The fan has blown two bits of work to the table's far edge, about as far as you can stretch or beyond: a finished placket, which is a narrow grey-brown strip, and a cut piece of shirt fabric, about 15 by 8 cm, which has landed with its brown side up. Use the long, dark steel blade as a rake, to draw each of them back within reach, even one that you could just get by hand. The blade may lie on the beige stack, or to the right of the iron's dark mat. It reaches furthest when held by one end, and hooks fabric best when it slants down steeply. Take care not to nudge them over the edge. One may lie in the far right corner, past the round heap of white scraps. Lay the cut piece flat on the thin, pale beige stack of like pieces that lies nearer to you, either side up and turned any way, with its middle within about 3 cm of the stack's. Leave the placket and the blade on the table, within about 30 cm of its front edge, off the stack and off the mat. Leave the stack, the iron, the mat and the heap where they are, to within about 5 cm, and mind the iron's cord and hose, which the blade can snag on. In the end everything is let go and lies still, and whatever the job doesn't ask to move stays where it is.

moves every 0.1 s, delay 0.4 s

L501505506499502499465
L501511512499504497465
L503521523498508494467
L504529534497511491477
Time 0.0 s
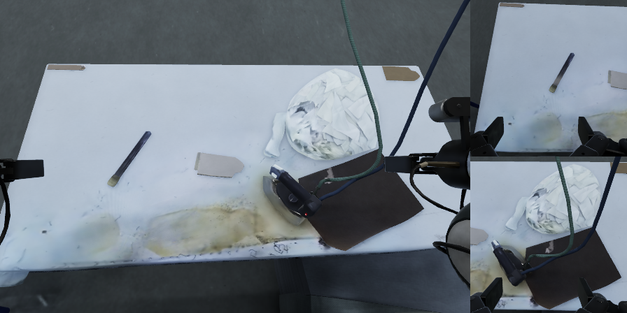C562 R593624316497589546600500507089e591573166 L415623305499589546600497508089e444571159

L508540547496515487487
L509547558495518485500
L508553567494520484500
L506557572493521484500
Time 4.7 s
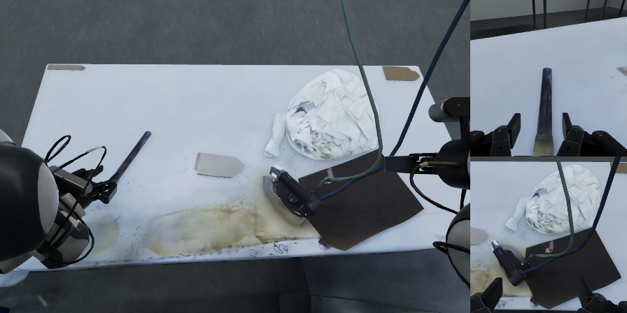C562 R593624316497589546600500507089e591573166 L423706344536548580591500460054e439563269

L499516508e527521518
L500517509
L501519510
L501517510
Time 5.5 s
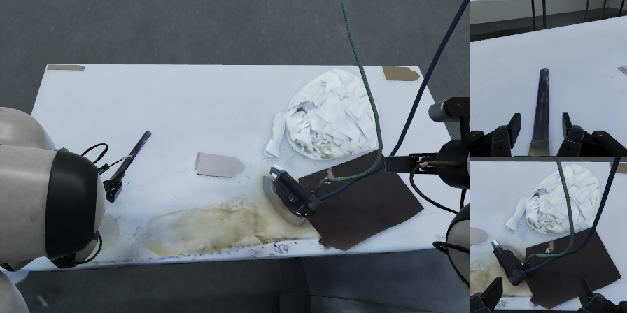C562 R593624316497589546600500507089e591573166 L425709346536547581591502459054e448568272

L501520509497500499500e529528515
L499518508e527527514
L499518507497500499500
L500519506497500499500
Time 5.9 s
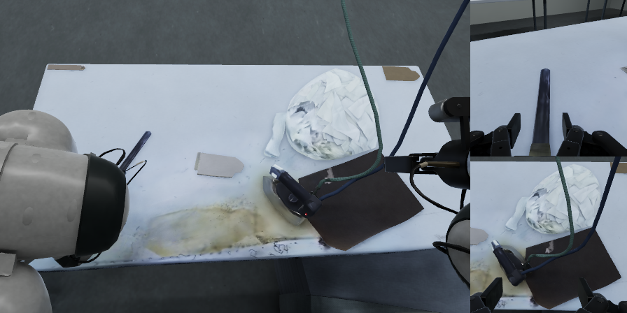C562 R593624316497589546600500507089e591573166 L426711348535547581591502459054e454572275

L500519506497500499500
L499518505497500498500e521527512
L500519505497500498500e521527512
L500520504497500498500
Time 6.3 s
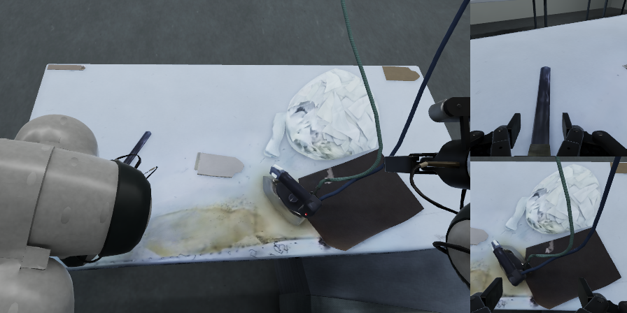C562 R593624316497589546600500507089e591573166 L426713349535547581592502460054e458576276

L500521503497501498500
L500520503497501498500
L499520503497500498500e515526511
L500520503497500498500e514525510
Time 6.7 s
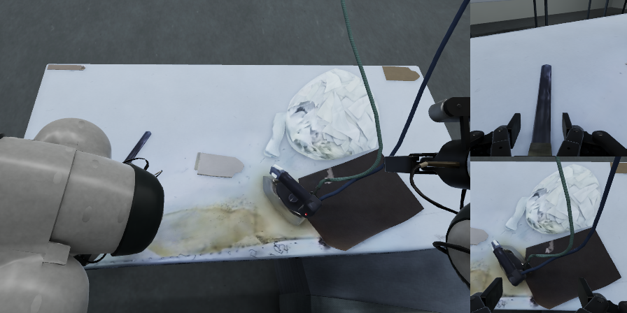C562 R593624316497589546600500507089e591573166 L426715349534547581592502460054e461579278

L501518503497500498460
L502517503497501498460
L500500500500500500460
L500500500500500500460
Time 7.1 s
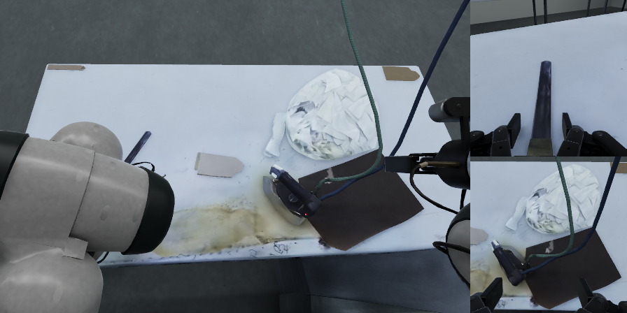C562 R593624316497589546600500507089e591573166 L425717349534547581592502460054e463582279

L500501499500500500468
L502503498499500499477
L502505498499500499486
L501505498499500499495e496500502
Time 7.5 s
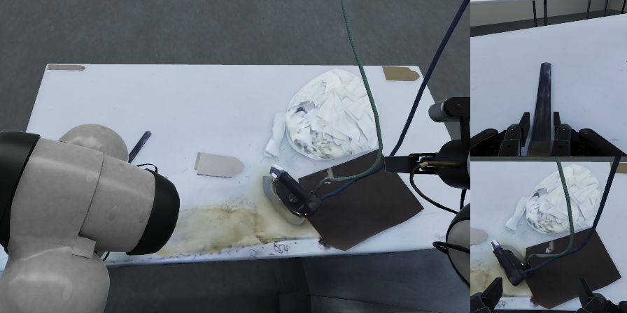C562 R593624316497589546600500507089e591573166 L426716350535545582592502460028e465583279

L501505498e496500502
L501505498
L501505498499500499540
L501505499499500499540
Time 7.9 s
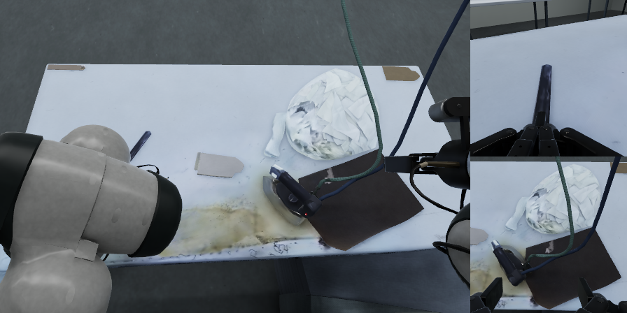C562 R593624316497589546600500507089e591573166 L426715350534545583592503460000e465583279

L501504499499500499540
L501504499499501500536
L503504500499501500528
L502502501499501500519
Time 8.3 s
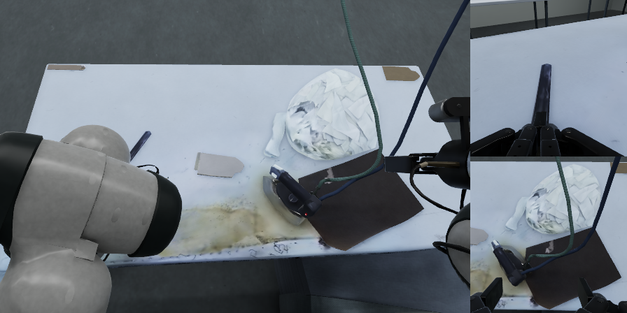C562 R593624316497589546600500507089e591573166 L426716350534545583592503460012e465583279

L501501501499501501510
hold
hold
hold
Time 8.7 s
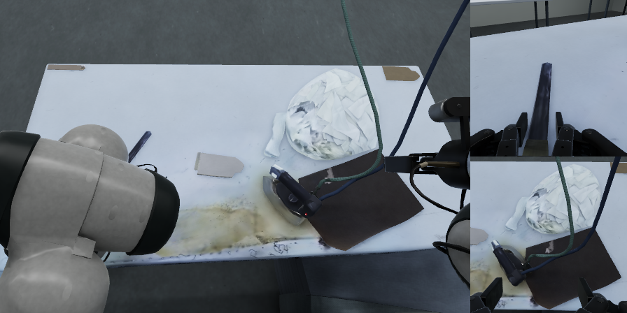C562 R593624316497589546600500507089e591573166 L426716349535545582592502461047e465583279

hold
L498500501
hold
hold
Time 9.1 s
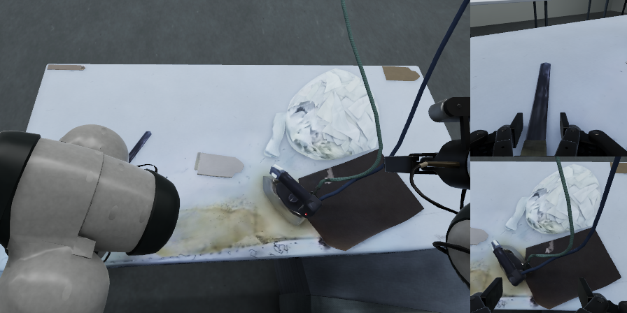C562 R593624316497589546600500507089e591573166 L427716350535545582592502460049e465583279

hold
L499501498499500499500
L500502498497500497500
L500504498497500497500
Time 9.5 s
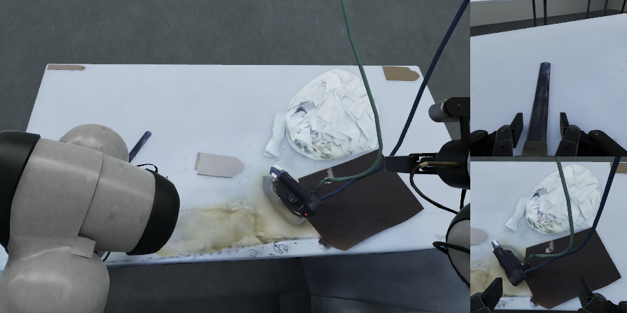C562 R593624316497589546600500507089e591573166 L426717350535546582591502460049e465583279

L500506498497500496500e505508503
L501507498498499497500e508510503
L501509498498499497500
L501511498498499497500
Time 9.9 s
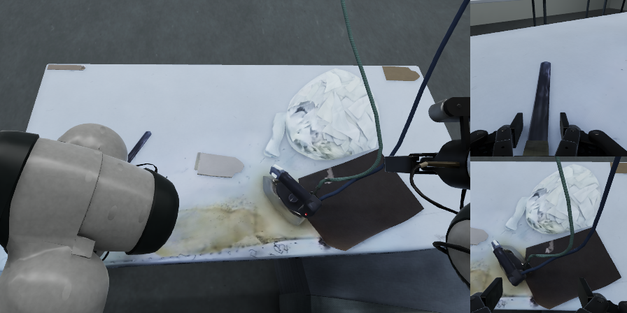C562 R593624316497589546600500507089e591573166 L426717350536546581591502459049e464583279

L501513498498499497500
L501514498498499498500
L500500500500500500500
hold
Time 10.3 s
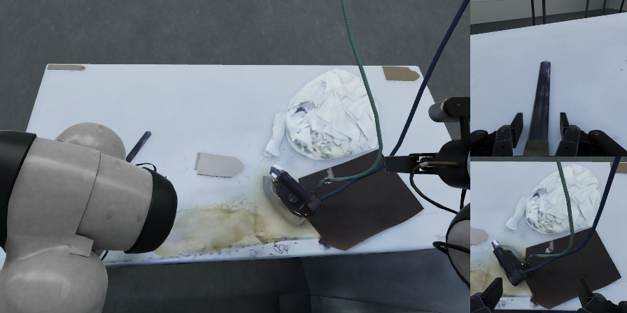C562 R593624316497589546600500507089e591573166 L426717350536546581591501459049e464583280

hold
hold
L502502499
L502502499e499500501
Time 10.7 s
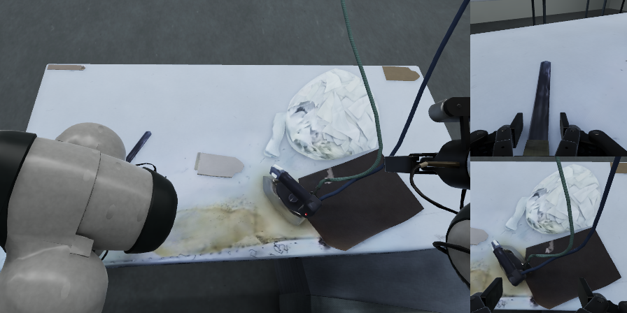C562 R593624316497589546600500507089e591573166 L426716350536546581591501459049e464583280

L502502499e498500501
hold
L500501500500499499460
L500501499500499499460
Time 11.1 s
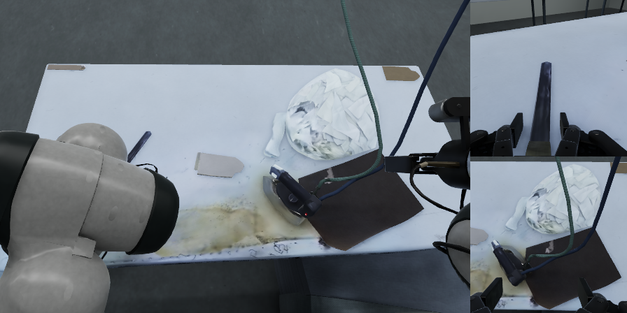C562 R593624316497589546600500507089e591573166 L426716350536547581591502458049e465583279

L500501500500499499460
L500501499500499499464e501502501
L499502499500499499473e501502501
L499502499500499500478
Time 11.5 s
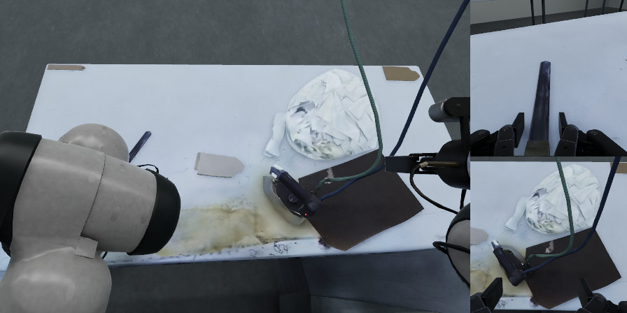C562 R593624316497589546600500507089e591573166 L426717350536547581591502458036e465583279

L499502499500499500478
L499502499500499500478
hold
hold
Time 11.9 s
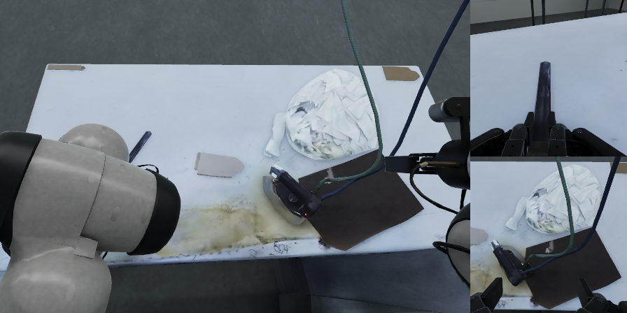C562 R593624316497589546600500507089e591573166 L426716350536546581591501459022e465583279

hold
hold
L500494499
L500485499
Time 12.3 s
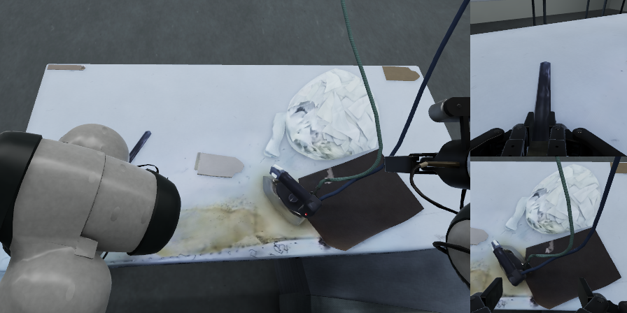C562 R593624316497589546600500507089e591573166 L426716350536546581591501459022e465583279

L498470501
L498454503498500501490
L488445520492495503490e501450455
L480440535487489505490e498447451
L471442551482484506490
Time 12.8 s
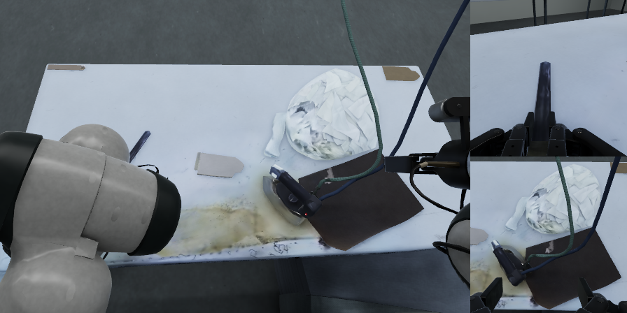C562 R593624316497589546600500507089e591573166 L425716350535546581592501460022e466581277

L466447562480482507490
L457451567479481508490
L448454569479481509490
L440457568481483509490
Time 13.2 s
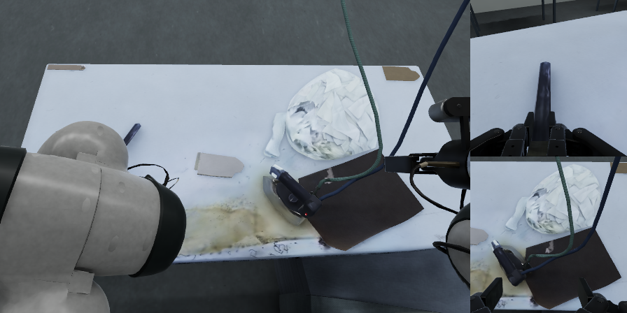C562 R593624316497589546600500507089e591573166 L418705357524558578595502469022e468575270

L433461567483484508490
L426467564486486506490
L422471561487488505490e471530541
L419474557490491503490e461531542
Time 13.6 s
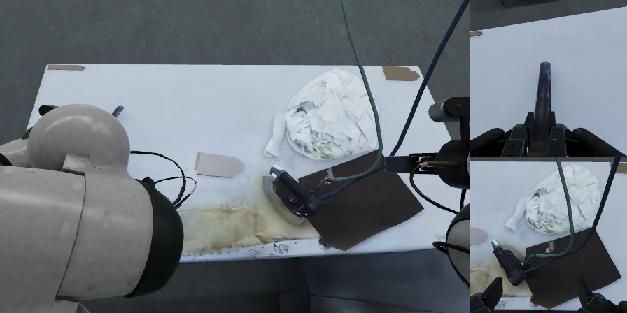C562 R593624316497589546600500507089e591573166 L408693374507576565599503486022e467572268

L420475554492494499490
L420475552494496497490
L419475551495497496490
L429486559495498497490
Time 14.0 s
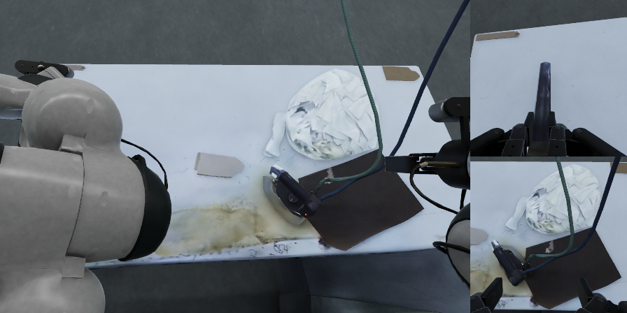C562 R593624316497589546600500507089e591573166 L388685390496585553600506499022e460578277

L440498567496499498490
L460513568496501500490
L476524566497502502490e439567523
L487524556497502503490e449560515
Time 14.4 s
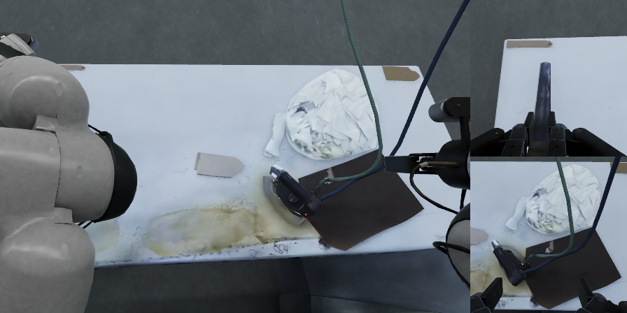C562 R593624316497589546600500507089e591573166 L366680402498587549600499505022e446589288

L493517547498502503490
L493503533500502504490
L493492521500502504490
L493485512500502503490
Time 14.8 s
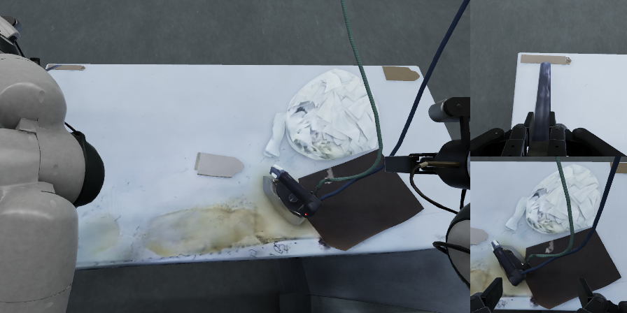C562 R593624316497589546600500507089e591573166 L358685416500588547600497506022e432602295

L493482508500502503490
L493481505499502503490
L494483503499502503490
L495485502
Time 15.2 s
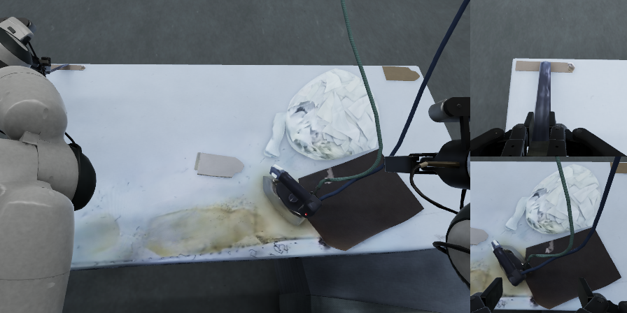C562 R593624316497589546600500507089e591573166 L358693425499589546600497507022e424613298

L497490501
L499494499
L501497499
L502499498
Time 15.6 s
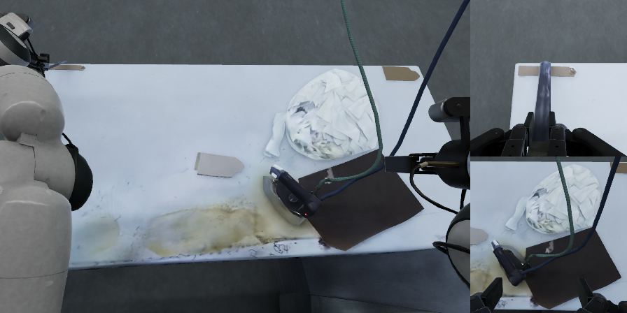C562 R593624316497589546600500507089e591573166 L356690427498589546600500505022e423614298

L502499498
L502499498
L502500498
L502500498
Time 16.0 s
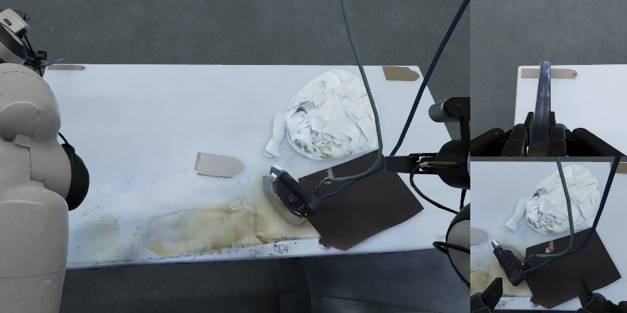C562 R593624316497589546600500507089e591573166 L355688427498589546600500505022e422614297

L501501498
L501501498
L501501498
hold
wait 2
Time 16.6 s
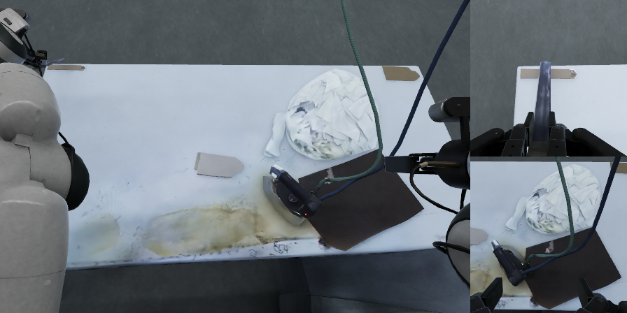C562 R593624316497589546600500507089e591573166 L356688427498589546600500505022e422614297

hold
hold
hold
hold
